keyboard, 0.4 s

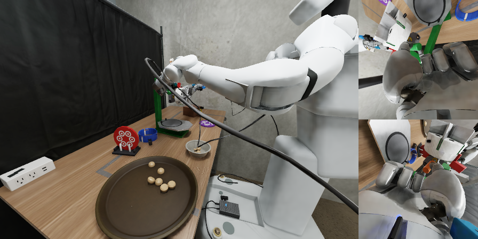R 4 139 915, -45 20 -87, 69 -54 -48, 17, tips -17 -144 241, -16 -169 242, -3 -140 142, 17 -141 135, 35 -148 125. L -58 107 787, 30 77 56, -92 8 38, 18, tips -57 151 221, -57 179 223, -30 149 127, -9 151 124, 10 157 116. Camera 407, 0 34 94, 100 1 0

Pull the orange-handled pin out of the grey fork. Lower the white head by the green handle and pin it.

R> d4 w8 x17 L> x18
